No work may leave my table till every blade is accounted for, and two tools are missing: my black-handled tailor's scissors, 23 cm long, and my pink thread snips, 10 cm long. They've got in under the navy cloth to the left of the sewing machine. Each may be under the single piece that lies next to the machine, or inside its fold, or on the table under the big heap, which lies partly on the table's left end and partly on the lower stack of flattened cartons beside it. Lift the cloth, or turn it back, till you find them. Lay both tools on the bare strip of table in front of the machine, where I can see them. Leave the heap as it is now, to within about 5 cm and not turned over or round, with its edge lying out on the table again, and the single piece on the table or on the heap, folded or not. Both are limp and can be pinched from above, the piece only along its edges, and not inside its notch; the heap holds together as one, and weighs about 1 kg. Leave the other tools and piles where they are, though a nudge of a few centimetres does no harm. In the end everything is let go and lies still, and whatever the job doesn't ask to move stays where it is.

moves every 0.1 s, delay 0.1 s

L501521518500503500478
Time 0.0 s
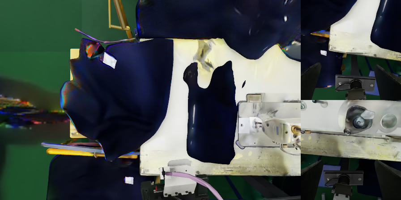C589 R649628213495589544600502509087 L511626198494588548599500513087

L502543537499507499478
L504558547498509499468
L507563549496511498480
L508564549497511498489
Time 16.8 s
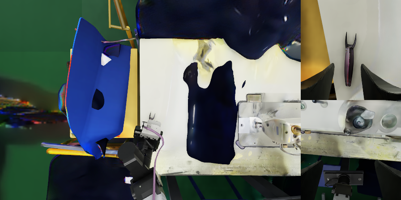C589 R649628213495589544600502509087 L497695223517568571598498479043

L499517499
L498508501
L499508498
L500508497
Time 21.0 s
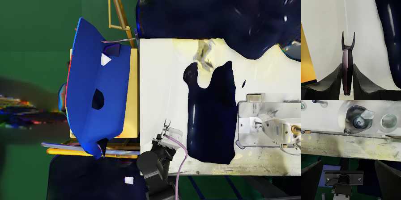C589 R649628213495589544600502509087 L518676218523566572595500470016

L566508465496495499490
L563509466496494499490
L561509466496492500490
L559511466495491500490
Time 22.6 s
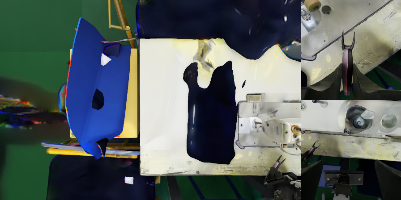C589 R649628213495590544600502509087 L616677189550568554574498433016

L571513492501538502490
L573513490502539501490
L573512489502539501490
L574513488502540501490
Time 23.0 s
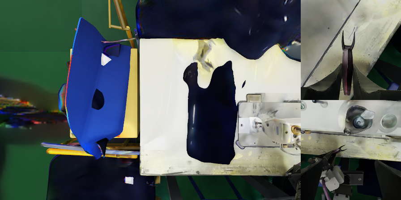C589 R649628213495590544600502509087 L640680189566568532545498411016

L572514487501540501490
L568516489501533500490
L565517491501527500490
L561519494501517500490
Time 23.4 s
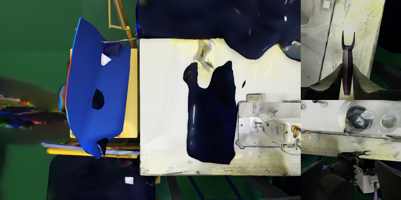C589 R649628213495590544600502509087 L663682189572569507511498401016

L558521498501510500490
L542529501500504500490
L528536503
L512538503
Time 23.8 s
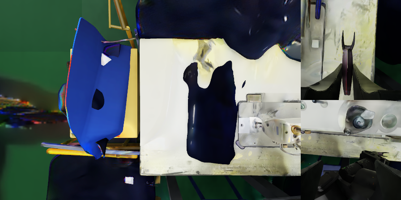C589 R649628213495590544600502509087 L680687189574567501503499400016

L505536501
L502528500
L500525499
L497528498499500504490
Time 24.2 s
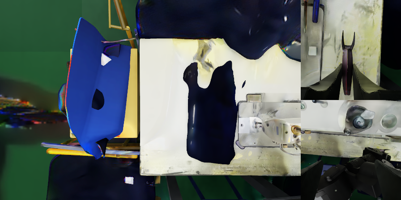C589 R649628213495590544600502509087 L682691190575566502503500400016

L495531497498500505490
L495532497498500505490
L495530497498500505490
L495528497499499505490
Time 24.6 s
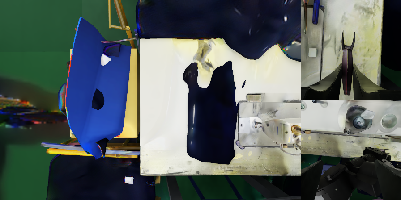C589 R649628213495590544600502509087 L682691190575566501502499400016

L495527497499499505490
L495527497499499505490
L495525497499499505490
L496519498499499503490
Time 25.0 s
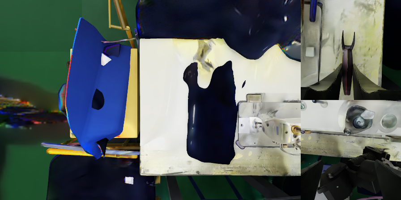C589 R649628213495590544600502509087 L681696190574568501502498400016

L498509499
L498504500
L497504499
L496503499
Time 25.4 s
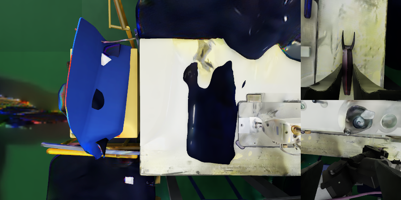C589 R649628213495590544600502509087 L682697190574567501502499400016

L497504499
L497504499
L497503499
L497503499
L497503499
L497503498
L498503498
L498503499
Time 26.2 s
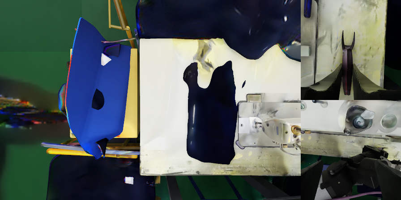C589 R649628213495590544600502509087 L681697190574567501502499400016

L498503499
L498502499500500502508
L498501499
L500499500500500501514
L500498500500500500511
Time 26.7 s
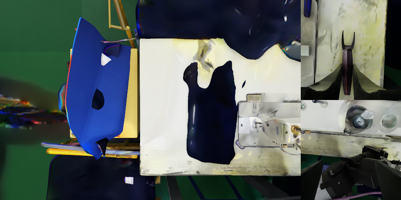C589 R649628213495590544600502509087 L681697190573568502503499400020

L501497499500501500520
L501497498499501500513
L502483498499501500508
L503469498
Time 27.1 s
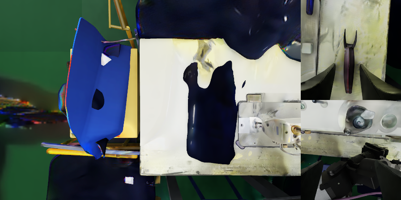C589 R649628213495590544600502509087 L679697190571570502504499400040

L497447500500500497500
L496426505503497492500
L474419508504491490500
L453413511506486487500
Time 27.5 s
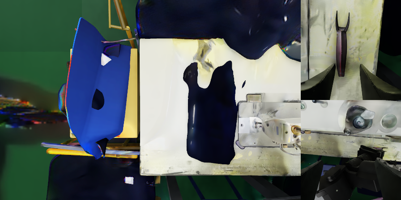C589 R649628213495590544600502509087 L671695186564577500506495400040

L440414512506483486505
L434422517506481487505
L431433520505479489505
L431441519505479491500
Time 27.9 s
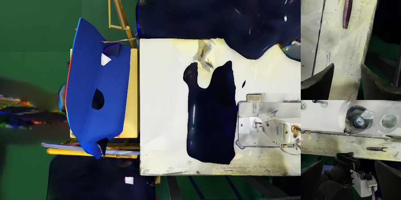C589 R649628213495590544600502509087 L647679185565575513523498403045

L432443517505479491500
L433441517506479490500
L431443519506479490500
L429447521506479490500
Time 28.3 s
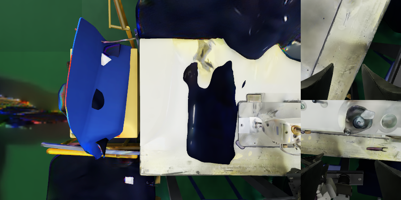C589 R649628213495590544600502509087 L624670185562574525540498408046

L428455525506480491500
L428460528506482492500
L429466532506483493500
L430469534507485493500
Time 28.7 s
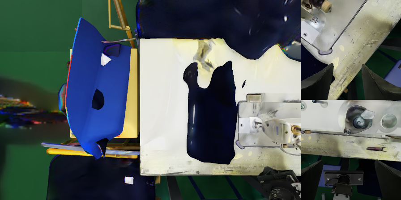C589 R649628213495590544600502509087 L597663191555573540561499420046

L431472533507488493500
L432473531508490494500
L433472530508492494500
L433472530509493495500
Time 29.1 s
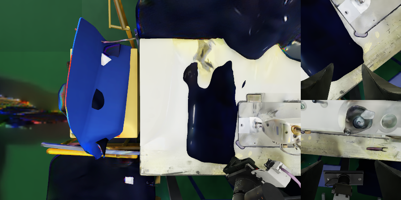C589 R649628213495590544600502509087 L566661201543573553579497439046

L433472531510493495500
L434470533511494496500
L433468536512494497500
L433465540513494498500
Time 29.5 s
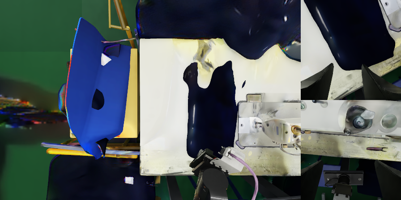C589 R649628213495590544600502509087 L540662208535574558589494454046

L431463541514494499500
L429463541514494500500
L426464541513493501500
L425464541513492502500
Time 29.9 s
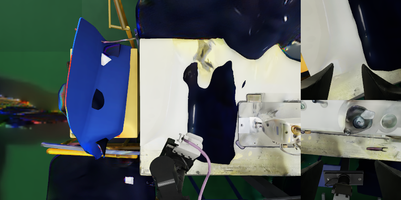C589 R649628213495590544600502509087 L515661217527573563595493468046

L423465541513491503500
L422465540513491503500
L420466540512490504500
L419466539511489504500
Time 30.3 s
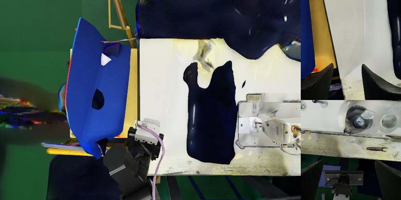C589 R649628213495590544600502509087 L490659227517572568598493483046

L418466538511489504500
L416467537510488504500
L415470533510487504500
L415474530510486505500
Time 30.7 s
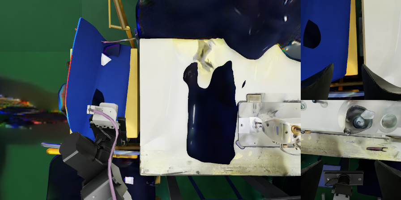C589 R649628213495590544600502509087 L464658237507571570600494497046

L417480524511485505500
L419484520512485506500
L421487516512485505500
L420487515513484506500
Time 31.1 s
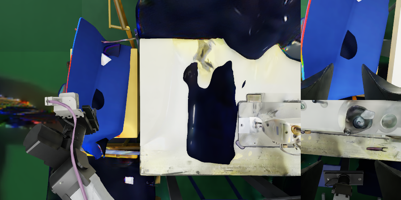C589 R649628213495590544600502509087 L440662243495568573599495512046

L443482510511489506500
L467477505509494505500
L479474501507497506500
L482475500506497506500
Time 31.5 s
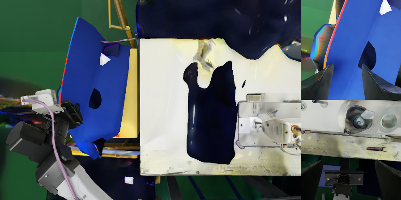C589 R649628213495590544600502509087 L430664246489565575598493520046

L482476500506498507500
L482477499506498507500
L484480498505498506500
L488485498504499504500
